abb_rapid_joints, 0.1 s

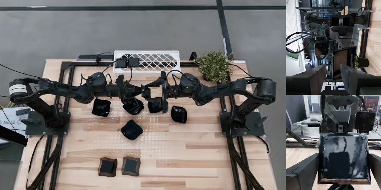R joints -18 89 36 53 -19 0, 85 -10 215, -1 100 -7, 100 2 1, 61. L joints 18 88 35 53 18 -89, 83 23 241, 1 -100 0, 0 0 -100, 26. Camera -303 10 1049, 41 0 -91, 0 -100 0
T_ROB_R: MoveAbsJ [-17.8,89.4,36.0,52.9,-19.1,-0.4], vmax, fine, tool0;
T_ROB_R: g_MoveTo 60.6;
T_ROB_L: MoveAbsJ [18.1,87.7,34.9,52.9,17.5,-89.0], vmax, fine, tool0;
T_ROB_L: g_MoveTo 25.5;

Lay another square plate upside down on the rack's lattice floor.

T_ROB_R: MoveAbsJ [-19.6,86.8,34.8,50.1,-20.5,-1.3], vmax, fine, tool0;
T_ROB_R: g_MoveTo 48.0;
T_ROB_L: MoveAbsJ [19.4,82.9,31.7,49.6,18.8,-88.1], vmax, fine, tool0;
T_ROB_L: g_MoveTo 26.4;
